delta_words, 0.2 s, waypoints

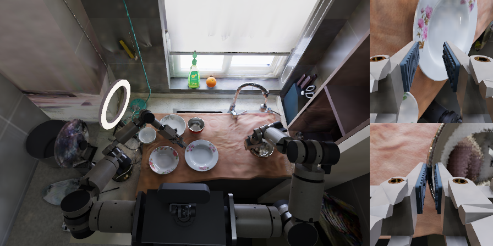R 367 1154 491, 17 97 19, 97 -19 14, 8. L -30 1164 517, 66 69 -29, 64 -72 -26, 25. Camera 1238, -2 87 50, 100 2 0

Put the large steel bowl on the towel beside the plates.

R left 4 up 12 near 4 tipaway 0 close 8 L right 0 ccw 1 open 1
